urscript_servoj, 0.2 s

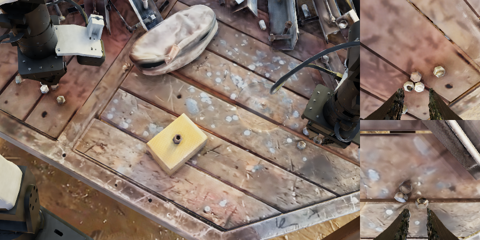R joints 18 123 91 -58 0 16, 381 -102 32, -1 0 -100, 3 -100 0, 22. L joints 26 92 53 -52 0 74, 226 344 47, -1 -1 -100, -74 -67 1, 28. Camera 1 3 696, 38 16 -91, 51 -86 7
servoj([0.3134, 2.1446, 1.5944, -1.0197, -0.0029, 0.2840]) # right
rq_move(196) # right
servoj([0.4595, 1.5999, 0.9306, -0.9117, -0.0074, 1.2923]) # left
rq_move(178) # left

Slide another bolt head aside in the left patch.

servoj([0.3092, 2.1744, 1.5695, -0.9731, 0.0016, 0.3024]) # right
rq_move(199) # right
servoj([0.4597, 1.6032, 0.9306, -0.9075, -0.0108, 1.2944]) # left
rq_move(175) # left
